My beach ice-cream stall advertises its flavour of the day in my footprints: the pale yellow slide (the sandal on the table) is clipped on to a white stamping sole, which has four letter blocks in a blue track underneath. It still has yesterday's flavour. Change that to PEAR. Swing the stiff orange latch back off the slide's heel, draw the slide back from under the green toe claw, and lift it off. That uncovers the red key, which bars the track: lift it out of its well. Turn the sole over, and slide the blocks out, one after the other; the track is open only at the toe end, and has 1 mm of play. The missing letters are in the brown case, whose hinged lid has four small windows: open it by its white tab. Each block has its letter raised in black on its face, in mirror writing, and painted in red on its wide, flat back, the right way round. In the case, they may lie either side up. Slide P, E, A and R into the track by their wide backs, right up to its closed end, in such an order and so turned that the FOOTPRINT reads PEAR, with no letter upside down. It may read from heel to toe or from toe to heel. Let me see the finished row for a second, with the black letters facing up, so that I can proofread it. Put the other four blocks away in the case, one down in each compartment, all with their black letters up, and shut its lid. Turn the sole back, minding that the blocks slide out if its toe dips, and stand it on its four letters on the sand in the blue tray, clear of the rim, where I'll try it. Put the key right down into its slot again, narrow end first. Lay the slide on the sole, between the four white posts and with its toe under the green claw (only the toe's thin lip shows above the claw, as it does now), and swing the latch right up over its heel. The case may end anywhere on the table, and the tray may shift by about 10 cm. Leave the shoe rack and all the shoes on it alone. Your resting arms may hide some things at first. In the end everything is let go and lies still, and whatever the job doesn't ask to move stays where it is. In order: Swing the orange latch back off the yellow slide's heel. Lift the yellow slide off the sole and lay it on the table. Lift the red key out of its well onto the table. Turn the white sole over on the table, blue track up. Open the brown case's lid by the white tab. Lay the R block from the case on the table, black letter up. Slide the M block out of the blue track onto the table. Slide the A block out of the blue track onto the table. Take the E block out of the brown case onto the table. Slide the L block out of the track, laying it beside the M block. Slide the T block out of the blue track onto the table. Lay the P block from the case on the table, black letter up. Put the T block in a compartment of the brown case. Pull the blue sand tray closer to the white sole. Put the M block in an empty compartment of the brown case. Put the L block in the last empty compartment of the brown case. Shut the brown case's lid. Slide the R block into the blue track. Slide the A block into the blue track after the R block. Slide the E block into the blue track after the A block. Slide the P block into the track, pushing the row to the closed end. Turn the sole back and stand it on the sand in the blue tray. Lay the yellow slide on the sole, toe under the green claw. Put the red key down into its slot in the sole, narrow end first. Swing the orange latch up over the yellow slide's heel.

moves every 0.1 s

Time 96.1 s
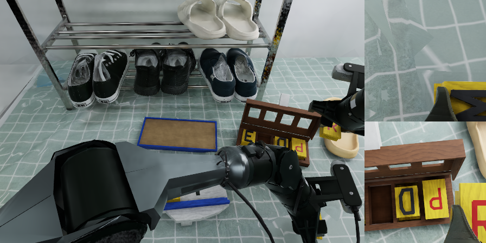C546 R587598341519587546592501461036 L571623295559580490482501402048

L515505486499505501490
L514506488499505501490
L515506488499505501490
L512505489499504501490
L507507491499503501490
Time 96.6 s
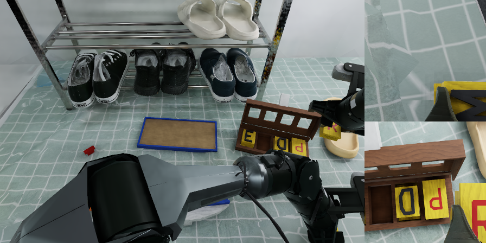C546 R587598341519587546592501461036 L577624291559580487477501403048

L504509495
L502511497
L502510497
L501509498
L501508499
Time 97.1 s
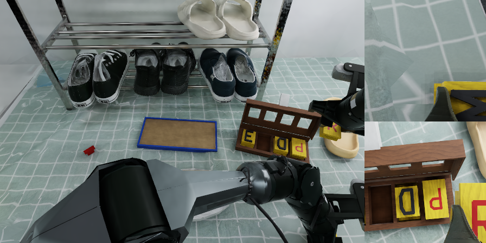C546 R587598341519587546592501461036 L577628290557581486476500403048

L501506499
L501505499
L500504499
L499504498
L499503498
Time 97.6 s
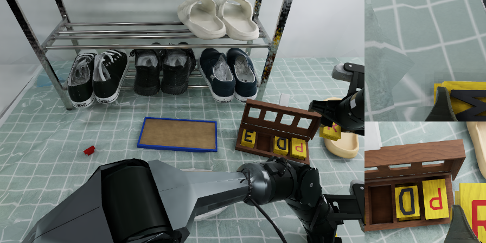C546 R587598341519587546592501461036 L578629290558580486475501403048

L499503499
L500503499
L500502499
hold
hold
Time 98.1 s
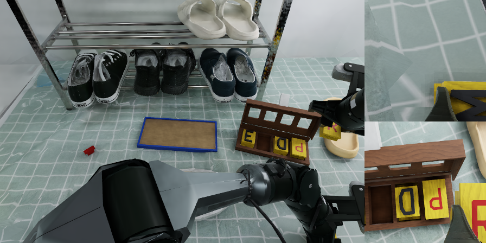C546 R587598341519587546592501461036 L578630290558580485475500403048

hold
L500500500500500500514
L500500500500500500512
L500500500500500500507
hold
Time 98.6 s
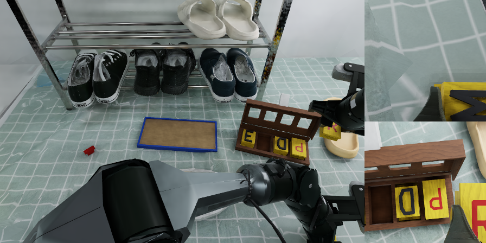C546 R587598341519587546592501461036 L578630290558580485475500403058

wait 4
L498485501
L496470502
L494457502
L496463503
L493471506
L489480508
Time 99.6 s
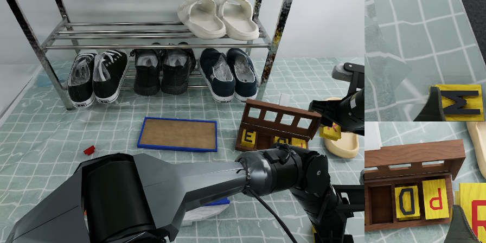C546 R587598341519587546592501461036 L577619289558580485475500403058

L478484517500498501500
L469486523500497502500
L463486529500497502500
L473489521
L473491519500498501500
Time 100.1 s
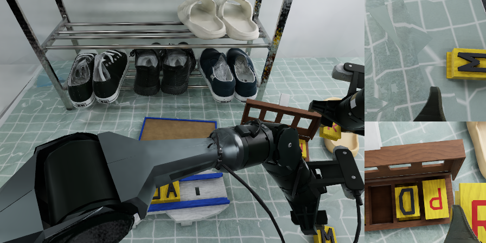C546 R587598341519587546592501461036 L566614298557581487479500402058

L470493519500498502500
L464493522500498502500
L473493517
L471493517499498501500
L467494517499497501500
